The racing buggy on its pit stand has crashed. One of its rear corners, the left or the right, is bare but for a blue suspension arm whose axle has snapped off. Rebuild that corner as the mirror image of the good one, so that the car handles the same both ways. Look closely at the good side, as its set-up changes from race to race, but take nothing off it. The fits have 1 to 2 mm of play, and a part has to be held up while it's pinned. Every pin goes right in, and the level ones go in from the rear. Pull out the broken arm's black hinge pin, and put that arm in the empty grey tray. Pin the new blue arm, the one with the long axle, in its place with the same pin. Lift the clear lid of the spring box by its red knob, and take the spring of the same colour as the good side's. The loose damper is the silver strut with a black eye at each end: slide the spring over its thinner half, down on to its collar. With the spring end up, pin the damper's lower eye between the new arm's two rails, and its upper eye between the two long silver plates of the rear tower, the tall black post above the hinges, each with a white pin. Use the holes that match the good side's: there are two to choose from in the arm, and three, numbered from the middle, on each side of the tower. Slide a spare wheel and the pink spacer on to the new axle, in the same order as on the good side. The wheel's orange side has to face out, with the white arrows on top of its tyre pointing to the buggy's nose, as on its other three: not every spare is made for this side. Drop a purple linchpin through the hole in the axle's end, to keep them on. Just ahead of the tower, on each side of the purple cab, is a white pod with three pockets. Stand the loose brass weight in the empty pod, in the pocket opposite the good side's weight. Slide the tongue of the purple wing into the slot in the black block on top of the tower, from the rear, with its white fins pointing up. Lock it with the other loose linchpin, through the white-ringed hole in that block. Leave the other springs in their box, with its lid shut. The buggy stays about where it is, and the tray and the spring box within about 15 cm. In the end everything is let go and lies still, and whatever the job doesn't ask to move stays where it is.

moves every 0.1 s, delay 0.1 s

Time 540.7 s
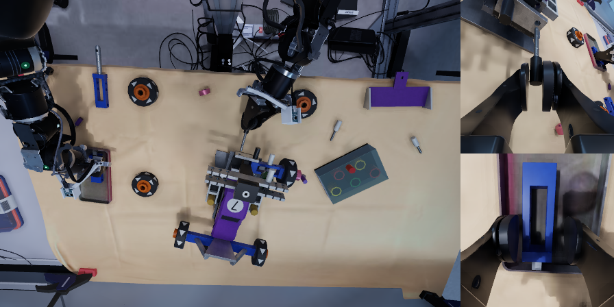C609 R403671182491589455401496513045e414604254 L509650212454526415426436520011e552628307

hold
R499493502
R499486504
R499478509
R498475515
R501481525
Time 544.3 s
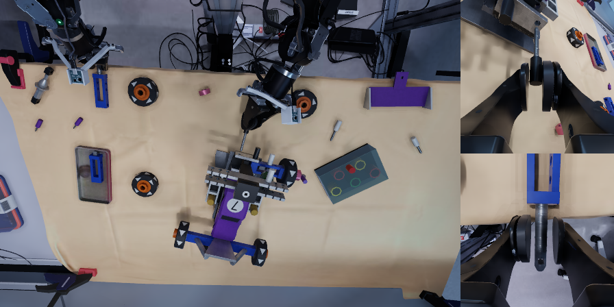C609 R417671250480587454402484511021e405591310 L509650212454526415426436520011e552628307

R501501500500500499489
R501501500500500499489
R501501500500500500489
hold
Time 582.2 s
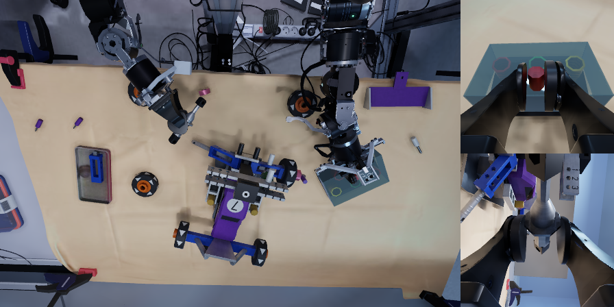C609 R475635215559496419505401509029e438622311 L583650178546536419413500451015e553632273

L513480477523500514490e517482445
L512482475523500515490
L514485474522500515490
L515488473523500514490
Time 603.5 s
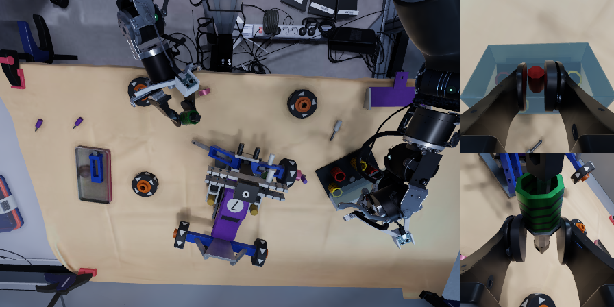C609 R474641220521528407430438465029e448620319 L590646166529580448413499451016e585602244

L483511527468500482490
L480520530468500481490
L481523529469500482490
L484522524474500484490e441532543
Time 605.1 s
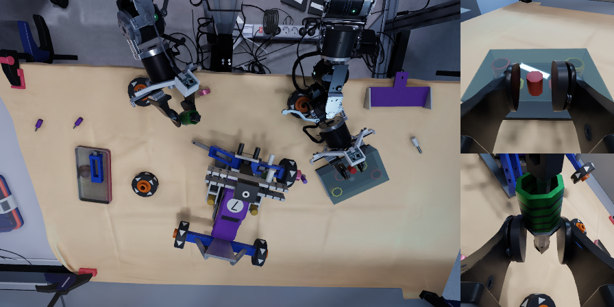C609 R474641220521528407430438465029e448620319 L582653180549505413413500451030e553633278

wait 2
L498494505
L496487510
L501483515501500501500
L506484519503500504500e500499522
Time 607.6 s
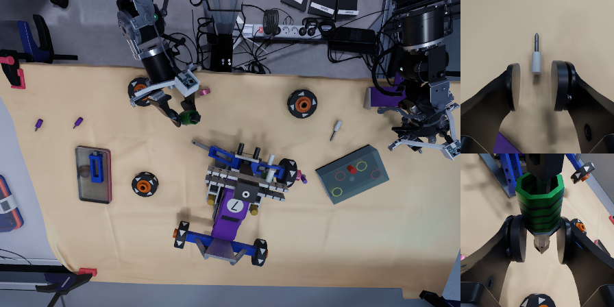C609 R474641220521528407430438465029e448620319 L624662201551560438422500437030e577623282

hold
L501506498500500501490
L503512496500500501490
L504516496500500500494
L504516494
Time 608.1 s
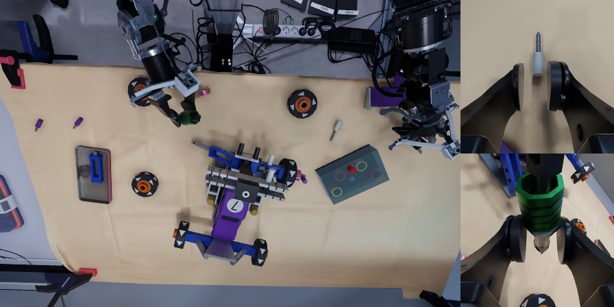C609 R474641220521528407430438465029e448620319 L625665201550561439422500437021e577623281

L502515495
L502512495
L500507496499501500479
L499503498500501500479
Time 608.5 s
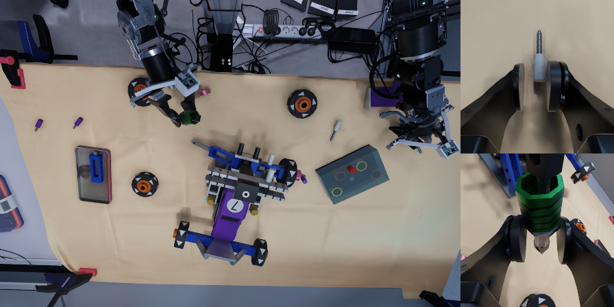C609 R474641220521528407430438465029e448620319 L627670199550561439422500437016e576623278

L498501500500500500490
L499501500500500500490
L499501500500500500490
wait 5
R502500497499498495490 L499493501
R505499494498495490490 L499486501499499500490
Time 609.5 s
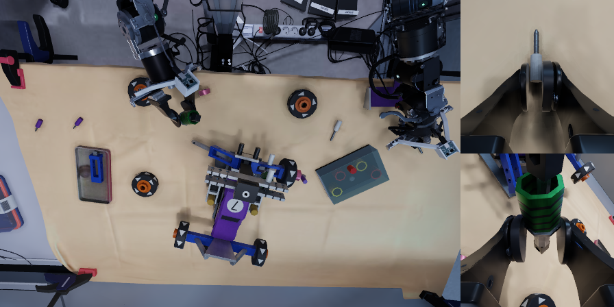C609 R474641220521528407430438465029e448620319 L627670199550561438422500437011e576624277

R508499486498491480490 L490482505498503503490
R510499479497487472490 L481485512498506506490
R512499471499486467490 L465485521498510510490
R513499466502486464490 L452486526498512513490
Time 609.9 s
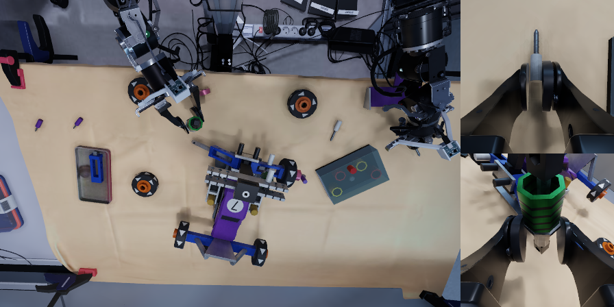C609 R481641215544514411418465454029e444623311 L619664200542562433419492442011e576623284

R516497460506491464490 L443487529497514515490
R518497457511496468490 L437490531497515516490
R519496463511502477490 L434493530498514515490
R518496469510505484490e518508475 L433493528498513515490
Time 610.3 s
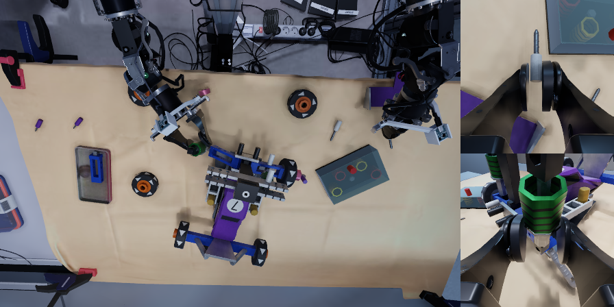C609 R487641202555501416417510446030e446629296 L596657209515563424413472460011e574622299

R514500481507505490490e509504484 L432493524498513515490
R512504489503502496490 L432493522497513515490
R507503496 L431494519497513515490
R504499498 L429496517497512515490
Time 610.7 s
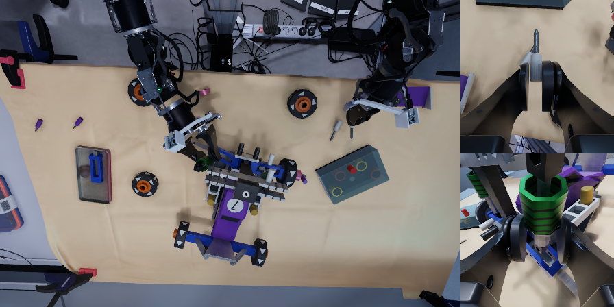C609 R492641195550502413415524452030e450631290 L569654216488560421414454478011e567621310

R502498499 L428496513497511514490
R502498499e492499496 L428496509496511514490
R502498499e490499496 L429496503495511515490
L429497499495510515490
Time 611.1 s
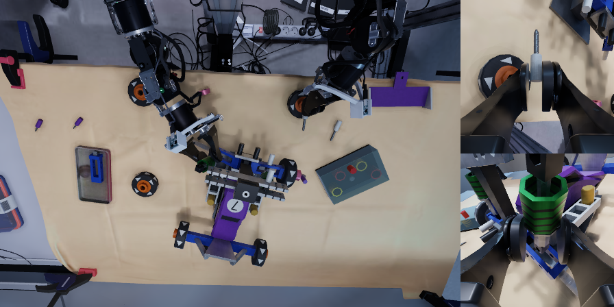C609 R492641195549502413415525453030e450631289 L541653222463552423422437494011e558622315

L430500493496509516490
L431502487496509517490
L442504481496507516490
L451503477496506515490
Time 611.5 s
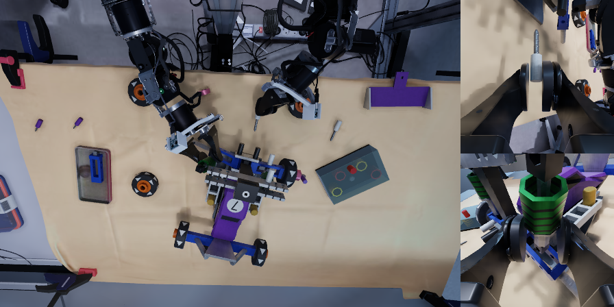C609 R493641194550501413416524452030e449631289 L513654220443539428438422507011e548626312

L466503476497504512490e497513471
Re492498497 L476501477498502510490e504510473
Re491498497 L488501481499502504490
L496501483
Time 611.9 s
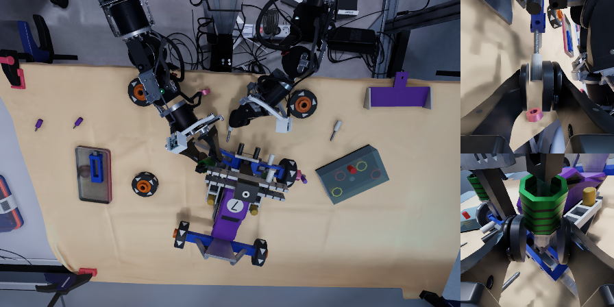C609 R493641194550501413416525452030e447631288 L499655213434527430451413512011e544631302

L499499489
L500500495
hold
hold
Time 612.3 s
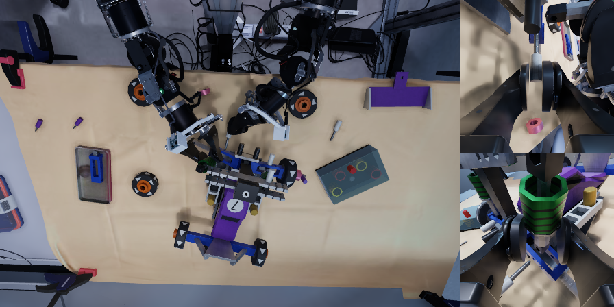C609 R493641194550501413416524452030e447630288 L498655209434526430452414514011e544632298

hold
hold
hold
R502502501499500499490
R504503502497499499490
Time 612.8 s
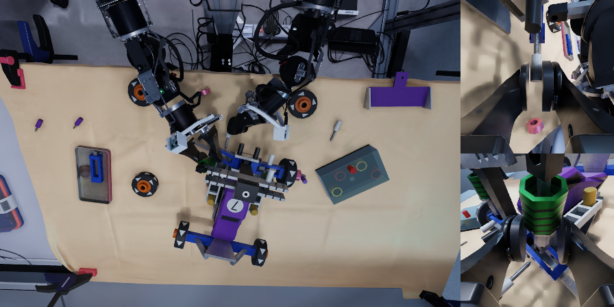C609 R493640194550501413416524452030e446630288 L498655209434526430452414513011e544632298

R503503502
R503501501
hold
hold
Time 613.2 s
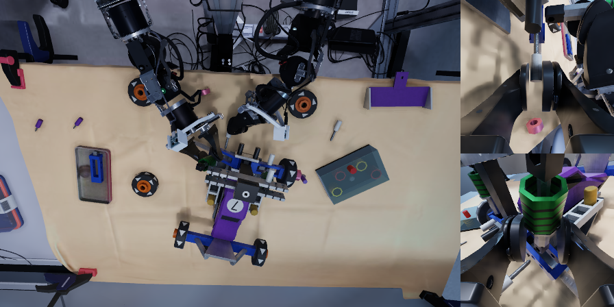C609 R493641195550499413416524451030e446630288 L498655209434526430452413513011e544632298

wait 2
R502502500
R502504500
R503506500
R503506499
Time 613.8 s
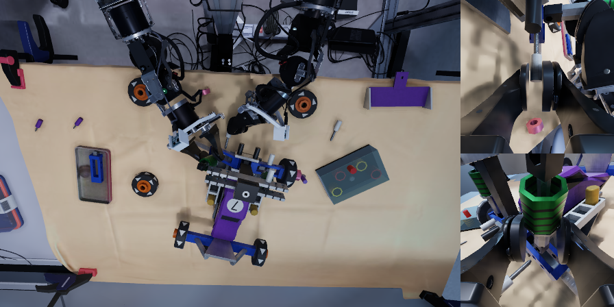C609 R493642195550498414416524451030e447631287 L498655209434526430452413513011e544632298

R502503499
hold
hold
hold
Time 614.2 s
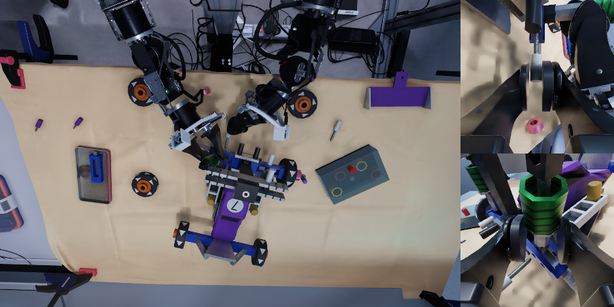C609 R494644194550499414416524451030e447631287 L498655209434526430452413513011e544632298

R501503500
R502507499
R502507499
R501503499
hold
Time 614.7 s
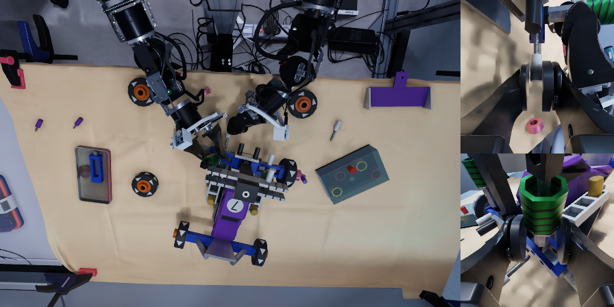C609 R494645194550499414416524451030e448631286 L498655209434526430452413513011e544632298

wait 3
L501500498500501500490
L502500495500503500490
L501500493
L499500492
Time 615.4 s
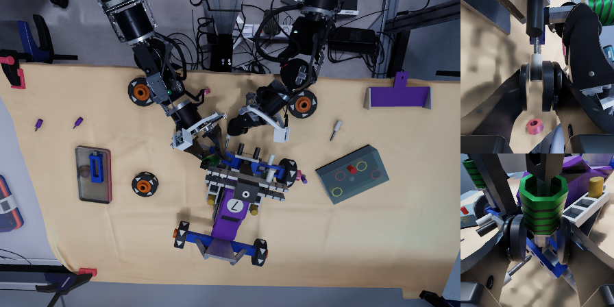C609 R495645194550499414416524451030e448631286 L498655208432526431452413514011e545632297

L498499493e508501491
L498499493e509501491
L499500494
L499501494
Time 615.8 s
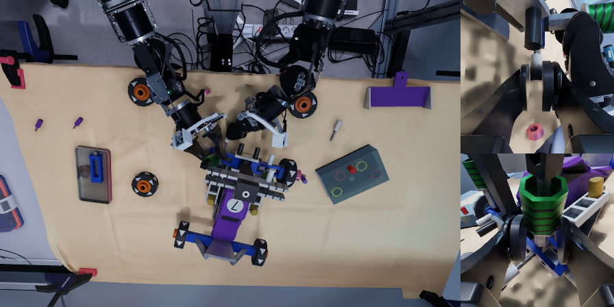C609 R495645194550499414416524451030e448631286 L497655206432526432452413514011e547633294

L499500496
L500500498
hold
hold
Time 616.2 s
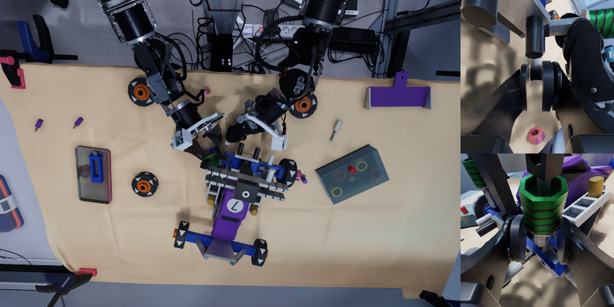C609 R495645194550499414416524451030e448631286 L497655204432526432452413515011e547633292

hold
L499500497
L498499493500499500490
L498500491
L497500489
L498500490
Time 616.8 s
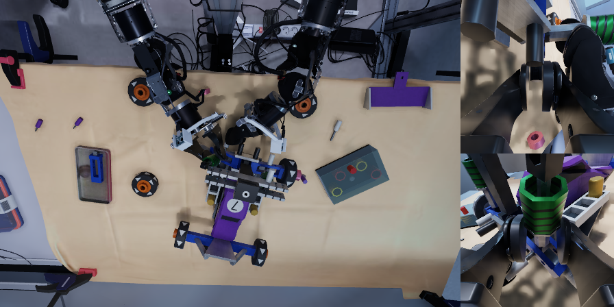C609 R495645194550499414416524451030e448631286 L497655203432526432452413514011e547633290

L498499488e505501487
R502500501 L499499490e505501490
R502500502 L501499492
R503500502 L502499493
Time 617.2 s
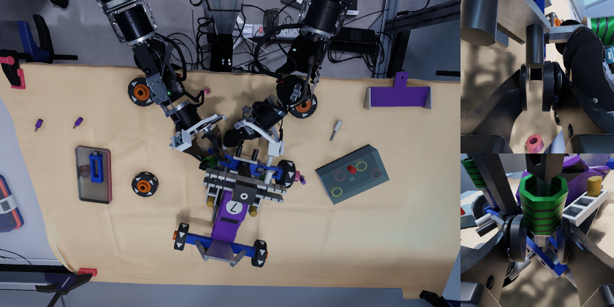C609 R494645193549499413415523452030e448631286 L495655201431526433453413515011e548634288

R503499502 L502499493
R503499502 L501499493
R503499502 L501499493
R502499501 L502499493
R502499501 L502499493
R502499501 L502499493
R502499501 L502499493
R502499501 L502499493
R502499501 L502499493
L502499493
L502499493
L499499491
L497499489500498499490
L497499489
L498498490
L499498491
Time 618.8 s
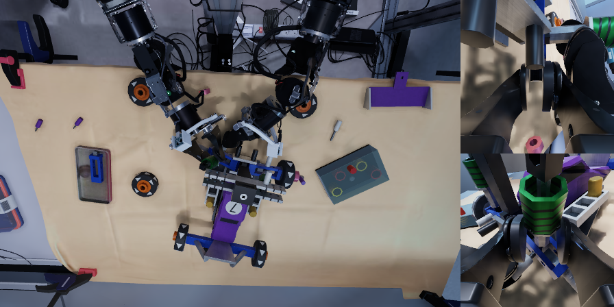C609 R494645193549499413415523452029e448631286 L495655201431527433453413514011e548634287

R502500501 L500498491
R502500501 L500498491
R502500502 L500498492
R502500502 L501498492
R502500501 L501498492
R502500501 L501498492
R502500502 L501498492
R502500502 L501498492
R502500501 L501498492
R502500502 L501498492
R502500502 L501498490501499499490
R502500501 L500497489501500499490
R502500502 L501497489
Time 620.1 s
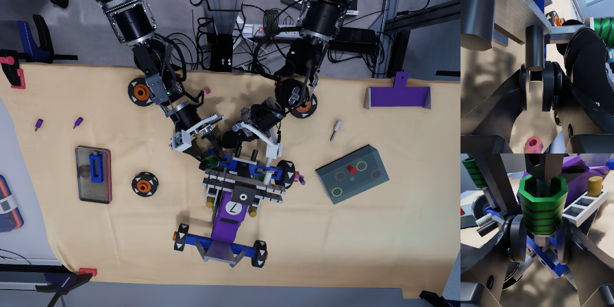C609 R494645193549499413415523452029e448631286 L494655201430528434453413514011e547634287

R502500502 L501497490
R502500502 L501497490
R503500502 L502497490
R503500502 L502497490
R503500502 L501497490
R502500502 L502497490
R502500502 L502497490
R503500502 L501497490
R503500502 L501497490
R503500502 L502497490
R502500502 L502497490
R502500502 L502497490
R499500500500500500490 L502498493500499500490
R496500498499501501490 L502499496
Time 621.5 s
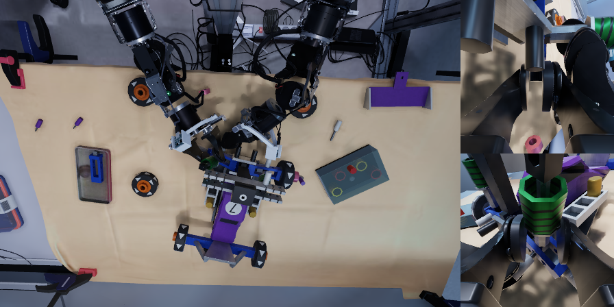C609 R493645193549499413415523452029e448631286 L494655200429528435453413514011e548634286

R496500498 L502500499500500500490
R496500498 L501501503500501500490
R496500498 L500501502500501500514
R496500498 L500501502500501500506
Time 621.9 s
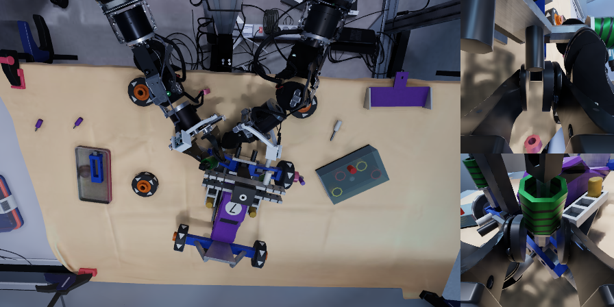C609 R494645193549499413415522452029e448631285 L494655201429528436453413513012e548634286

R496501498 L500501502
R495503498
R496502498
R496502498
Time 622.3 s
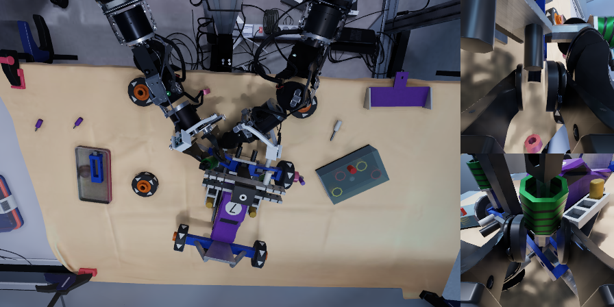C609 R494645193550498413416522451029e448631285 L494655201429528436453413514017e548634286

R496502498
R496502498 L499501500500499501500
R498502498 L497501501500498502500
R499501499 L495502501501498503500
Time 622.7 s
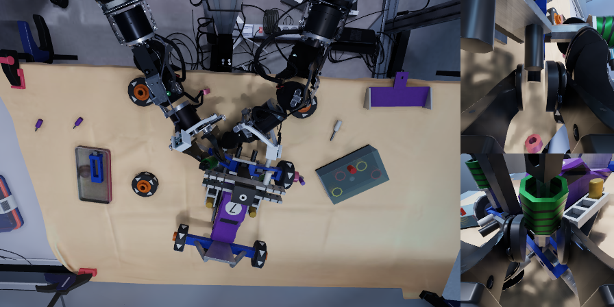C609 R494645193550498413416522451029e448631285 L494655201429528436454413514017e548634286

Re493499497 L494502502501499503500e499500501
Re493499497 L496501501500499502483e501500500
L498501501500500501483
L500500500500500500489
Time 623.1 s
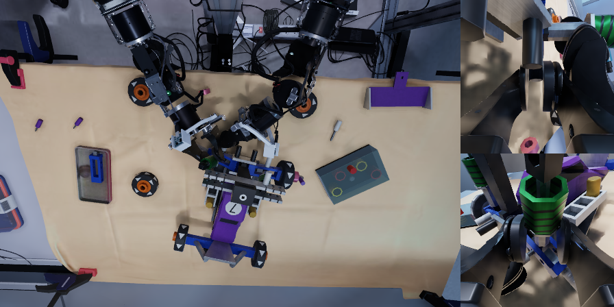C609 R493645193549499413415522452029e447631285 L492656201429526435456411513012e548634286

L500500500500500500489
L500500500500500500489
hold
hold
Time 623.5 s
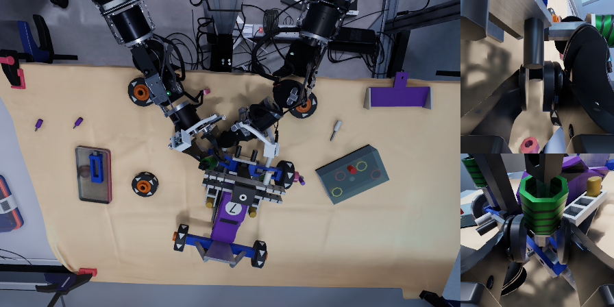C609 R493645193549499413415522452029e446631285 L492656201428526435456411513012e548634286

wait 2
L500500496
L499500493
L498500492
L498500491
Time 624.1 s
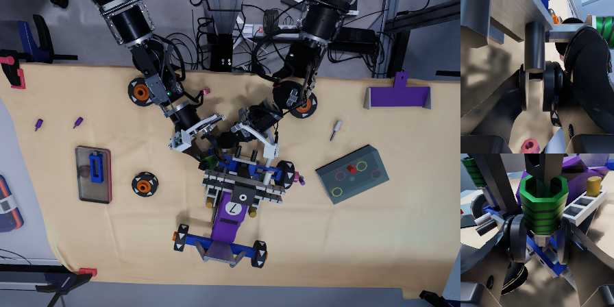C609 R493645193549499413415522452029e446631285 L492656200428526435456411513012e548634285

L499500493
L500500496
hold
hold
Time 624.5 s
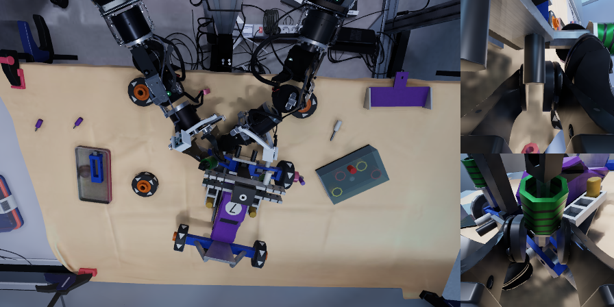C609 R493645193549499413415522452029e446631285 L492656199428526435456411513011e547634283

hold
hold
L500500499500499500514
L499500499500499500507
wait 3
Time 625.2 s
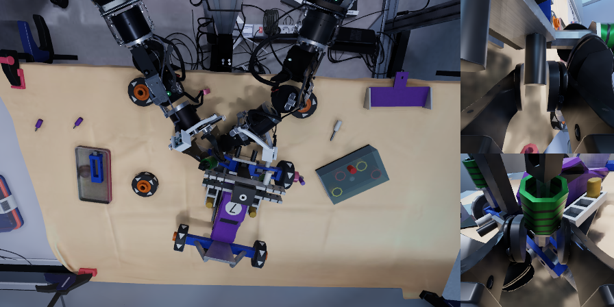C609 R493645193549498413415522452029e446631285 L492656199428526435456411512018e547634283

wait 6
L503499506
L506498511
L517496520500500498500
L528495525501500496500
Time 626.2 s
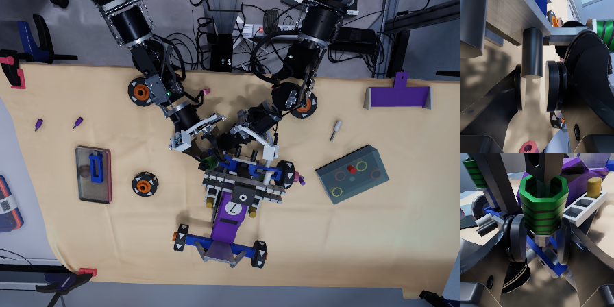C609 R493645193549498413415522452029e446631285 L493655200429526434456411512018e549634286

L544495525502501484500
L553496522503502473500
L562498517499503468506
L566502514497505468506
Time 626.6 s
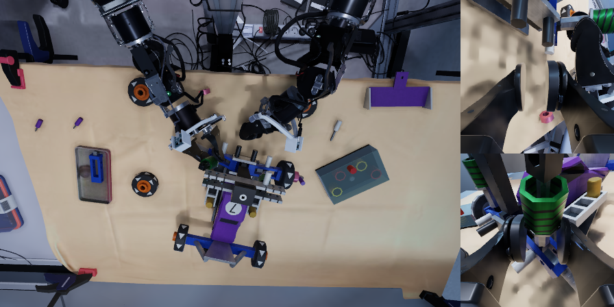C609 R493645193549499413415522452029e446631285 L509652208437542435437423512019e561630292

L569511512497505469508
L569513510496504470505
L568516509496504472505
L568517509497504473500
